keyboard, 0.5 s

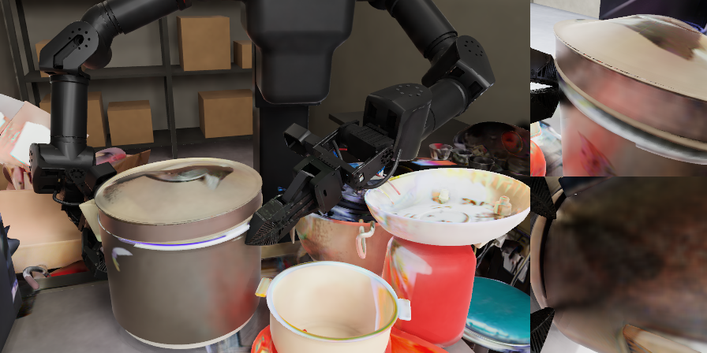R -226 513 744, 71 49 -51, -58 -1 -81, 95. L -21 357 613, -76 47 -45, 28 86 42, 0. Camera 546, 0 38 93, 100 0 0

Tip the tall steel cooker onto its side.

R> d10 s8 k3 l4 x1 L> a9 r40 w7 i1 e2
